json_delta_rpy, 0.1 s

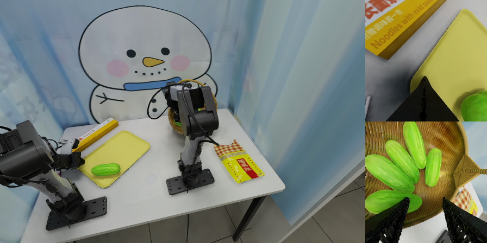R 256 -310 117, 18 -52 -84, -58 -74 34, 66. L 238 228 16, 47 -38 -79, -28 -92 27, 0. Camera -380 -68 700, 72 -22 -65, -29 -96 0

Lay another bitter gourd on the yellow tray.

{"right": {"position": {"x": 0.3, "y": -2.2, "z": -1.7}, "rotation": {"roll": -0.2, "pitch": -0.1, "yaw": -0.4}, "grip": 0.71}}
